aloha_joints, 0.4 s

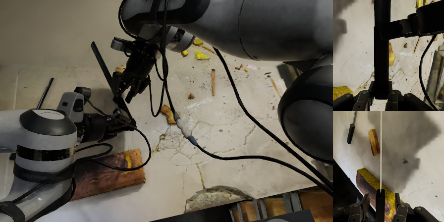R joints 14 34 11 -96 41 111 -22, 509 98 149, -41 57 -71, 23 -69 -69, 48. L joints -18 -7 1 -155 -85 144 39, 416 85 150, 21 -67 -71, 22 -67 71, 25. Camera 147 21 772, 43 -8 -90, -19 -98 0
[-0.311, -0.121, 0.020, -2.697, -1.480, 2.513, 0.689, 0.28, 0.253, 0.590, 0.185, -1.682, 0.724, 1.945, -0.387, 0.53]

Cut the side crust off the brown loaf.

[-0.312, -0.122, 0.020, -2.697, -1.480, 2.515, 0.689, 0.00, 0.237, 0.590, 0.203, -1.697, 0.748, 1.956, -0.399, 0.00]
